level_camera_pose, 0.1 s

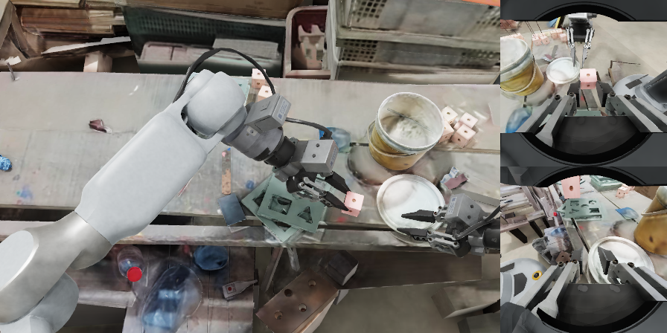R 284 819 352, -75 56 36, 43 -1 90, 28. L 165 751 367, 76 58 -28, -34 0 -94, 29. Camera 860, 0 87 50, 100 0 0
R571705338425556536543499590028 L541688342576558472466500406029

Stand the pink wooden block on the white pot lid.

R562692337424555533539499592047 L541688342576558472465500406018
